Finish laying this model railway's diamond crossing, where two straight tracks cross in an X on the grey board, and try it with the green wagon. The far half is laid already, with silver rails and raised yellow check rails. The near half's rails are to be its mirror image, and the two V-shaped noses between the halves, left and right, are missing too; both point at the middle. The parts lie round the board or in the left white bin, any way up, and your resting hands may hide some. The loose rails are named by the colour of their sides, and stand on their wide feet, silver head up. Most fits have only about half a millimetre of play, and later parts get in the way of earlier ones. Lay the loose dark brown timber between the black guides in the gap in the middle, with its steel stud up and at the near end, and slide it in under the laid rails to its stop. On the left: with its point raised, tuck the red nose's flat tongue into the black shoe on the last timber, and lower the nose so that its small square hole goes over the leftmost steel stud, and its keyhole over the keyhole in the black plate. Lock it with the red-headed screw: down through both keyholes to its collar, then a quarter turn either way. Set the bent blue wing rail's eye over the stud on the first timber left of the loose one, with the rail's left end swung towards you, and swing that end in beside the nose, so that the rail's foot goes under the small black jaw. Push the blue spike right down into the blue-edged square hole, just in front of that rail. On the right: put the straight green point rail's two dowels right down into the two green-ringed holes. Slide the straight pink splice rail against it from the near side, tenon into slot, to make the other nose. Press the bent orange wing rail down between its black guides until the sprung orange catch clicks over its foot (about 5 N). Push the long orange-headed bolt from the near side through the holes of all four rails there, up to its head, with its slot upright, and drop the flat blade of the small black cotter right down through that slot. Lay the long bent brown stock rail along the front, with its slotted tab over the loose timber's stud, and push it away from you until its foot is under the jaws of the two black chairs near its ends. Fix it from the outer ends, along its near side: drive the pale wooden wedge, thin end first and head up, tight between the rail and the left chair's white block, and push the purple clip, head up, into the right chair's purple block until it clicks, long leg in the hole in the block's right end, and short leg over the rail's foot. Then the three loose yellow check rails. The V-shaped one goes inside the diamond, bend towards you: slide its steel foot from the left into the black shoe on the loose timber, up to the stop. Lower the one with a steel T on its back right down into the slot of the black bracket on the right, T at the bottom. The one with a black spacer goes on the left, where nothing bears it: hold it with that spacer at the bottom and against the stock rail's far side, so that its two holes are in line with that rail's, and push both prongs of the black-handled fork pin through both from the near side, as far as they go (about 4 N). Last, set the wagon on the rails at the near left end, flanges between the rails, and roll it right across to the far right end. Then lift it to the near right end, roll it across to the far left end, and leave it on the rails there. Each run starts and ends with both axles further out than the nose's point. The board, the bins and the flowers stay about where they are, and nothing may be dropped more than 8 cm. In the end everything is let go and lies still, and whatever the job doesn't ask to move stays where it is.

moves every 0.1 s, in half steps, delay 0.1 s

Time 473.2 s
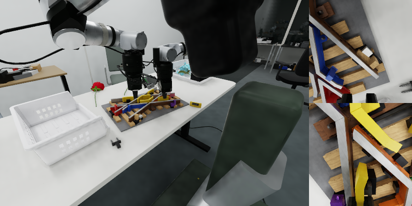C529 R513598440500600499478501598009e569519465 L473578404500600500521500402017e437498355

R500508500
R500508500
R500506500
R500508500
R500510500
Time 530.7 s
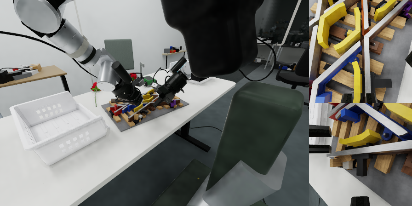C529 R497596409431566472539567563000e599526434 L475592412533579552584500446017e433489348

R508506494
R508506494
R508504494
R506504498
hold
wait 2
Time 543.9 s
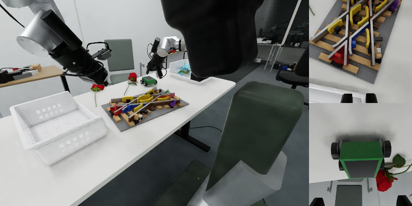C529 R494583522471581551414501449087e572519464 L446554384533579552584501446017e436451316

R490522500
R490524506
R492514508
R490514508
R488520510e474502491
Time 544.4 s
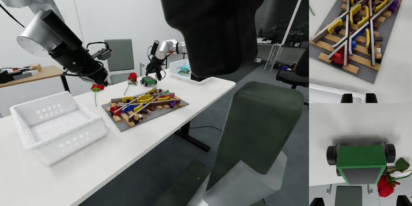C529 R492588524471581550414500450087e567521461 L446554384533579552584501446017e436451316

R492516508e478502489
R490516504500500500500
R488520510
R490514506
R488514506
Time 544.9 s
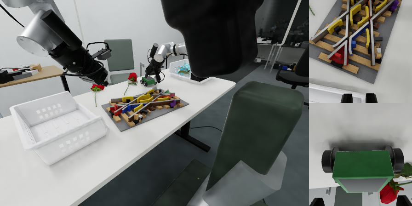C529 R491593527471581551414501449087e561520461 L446554384533579552584501446017e436451316

R488520510
R490514506
R488512506
R488516508
R490516506
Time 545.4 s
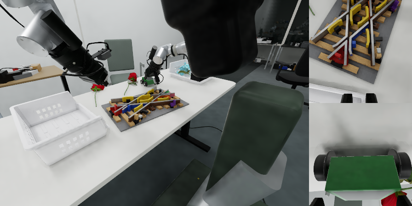C529 R489597530471581551414501449087e555517462 L446554384533579552584501446017e436451316

R490512504
R490510504
R490506504
R492504502
R494502498
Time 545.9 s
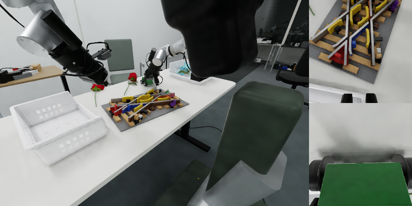C529 R488600532471581551414501449087e549514463 L446554384533579552584501446017e436451316

R494502496
R496502496500498500472
R496500498500498500472
R496500498500498500485
R498500498500500500489
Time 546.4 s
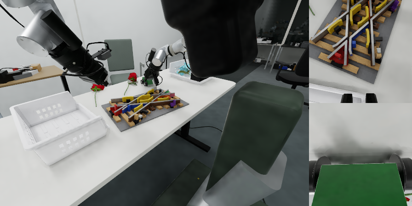C529 R488600532471581551414501449072e548513463 L446554384533579552584501446017e436451316

R498500498500500502489
R498500498500500500489
R498492498
R498482500
R498464504
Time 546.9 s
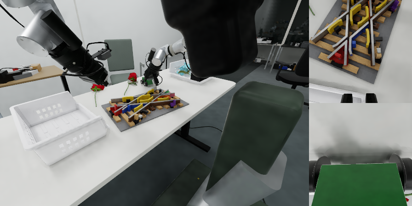C529 R487600531472582550414501449072e549514462 L446554384533579552584501446017e436451316

R502450508
R502466506
R502488506
R502496504
R500494506
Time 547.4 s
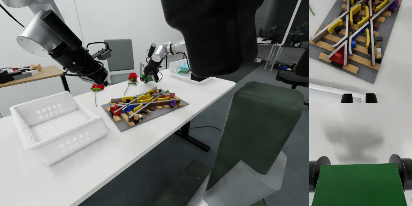C529 R487594531471582550414501449072e555517463 L446554384533579552584501446017e436451316

R500494506
R498494506
R498496504
R498498502
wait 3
R498490490500492502490
R495482478500484502490
R497484474500482500490
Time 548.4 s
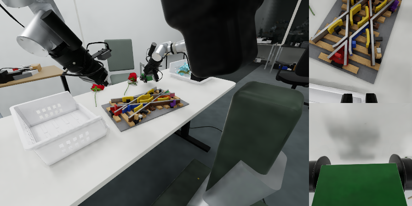C529 R486591530468581549416500446072e557517463 L446554384533579552584501446017e436451316

R499490472500484498490
R499490472500484500490
R497490472500484500490
R499492474500486498490
R497492472500486500490
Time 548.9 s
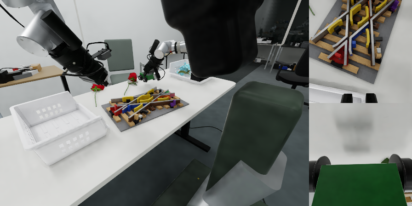C529 R485588523461581544425501434072e565519463 L446554384533579552584501446017e436451316

R495492472500486500490
R497492472500486500490
R497492472500486500490
R497494472498486500490
R497494474498488500490
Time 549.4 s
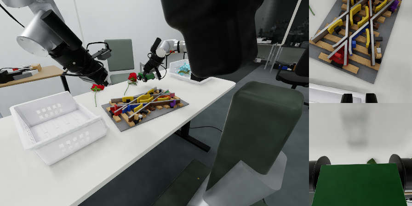C529 R483585516456581539434500425072e570520463 L446554384533579552584501446017e436451316

R497494476500490498490
R497494472500488498490
R495494468500486500490
R497494470500488500490
R497494470500488500490
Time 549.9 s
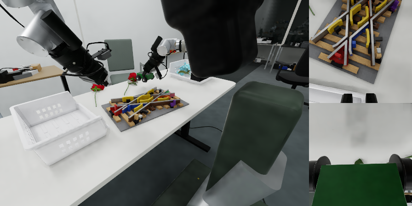C529 R482583510452581534443500418072e573520463 L446554384533579552584501446017e436451316

R495494470500486500490
R498498480498492500490
R500498480498492500490
R497494474500490500490
R495494468500488500490
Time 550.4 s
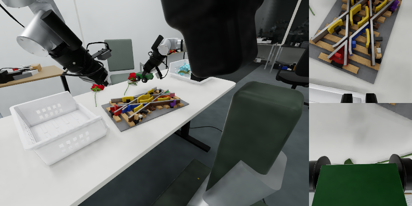C529 R481581504449581529450500413072e575520464 L446554384533579552584501446017e436451316

R495494468500488500490
R497496470500488500490
R495496468500488500490
R495496474500490500490
R495496474498490500490
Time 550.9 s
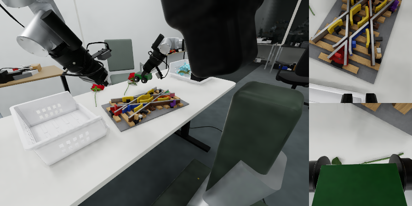C529 R479579497446580524460500409072e577520464 L446554384533579552584501446017e436451316

R497496472498490498490
R495496468500488498490
R493494468500488500490
R495494468500488502490
R495494468500488500490
